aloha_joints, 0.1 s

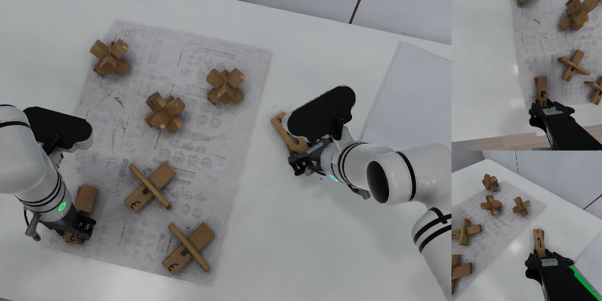R joints 57 108 -128 -41 66 45 -17, 461 -70 25, 29 29 -91, 72 -70 0, 27. L joints -51 -75 -17 -84 -83 54 131, 240 255 27, -14 1 -99, -2 -100 0, 27. Camera 157 -17 949, 28 7 -96, 26 -97 0
[-0.896, -1.312, -0.294, -1.469, -1.446, 0.949, 2.292, 0.43, 0.993, 1.885, -2.226, -0.724, 1.154, 0.784, -0.302, 0.44]

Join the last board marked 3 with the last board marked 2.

[-0.903, -1.292, -0.300, -1.495, -1.453, 0.960, 2.283, 0.00, 0.991, 1.865, -2.227, -0.765, 1.145, 0.807, -0.271, 0.00]
